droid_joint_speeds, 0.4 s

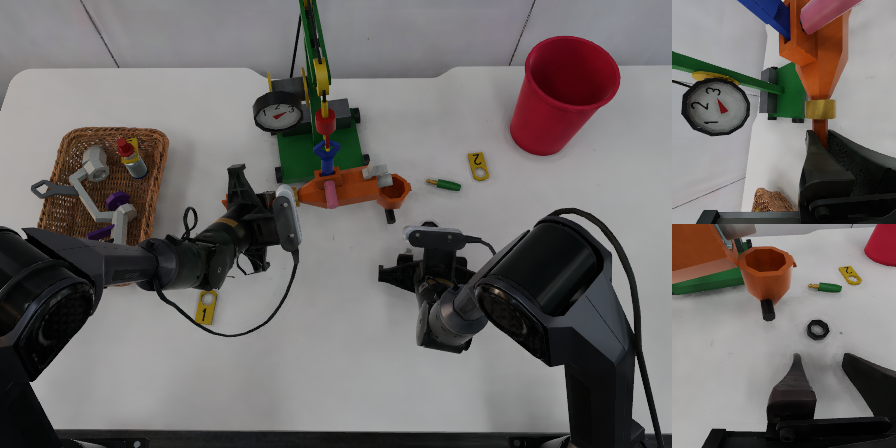R joints 43 121 -31 53 -45 -7, 319 -167 26, 71 -5 -70, -8 -100 0, 54. L joints -33 113 -43 -20 -28 77, 387 89 99, 72 -30 -63, -68 -16 -71, 16. Camera -8 -24 853, 43 1 -90, -1 -100 -2

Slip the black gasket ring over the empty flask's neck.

[-0.41, 0.04, -0.22, -0.43, 0.18, -0.13, 0.46, 0.00, 0.00, 0.00, 0.00, 0.00, 0.00, 1.00]
